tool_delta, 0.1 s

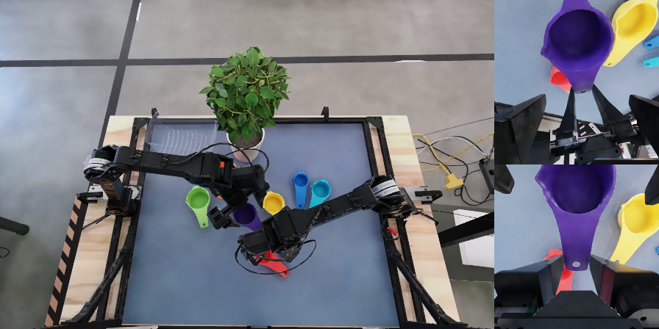R 45 914 187, -19 96 20, 71 -1 70, 30. L -2 848 230, 38 88 -26, 78 -16 60, 80. Camera 1025, -1 91 42, 100 1 0

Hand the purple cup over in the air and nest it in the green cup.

R500500500500500500470 L497501520508503486500
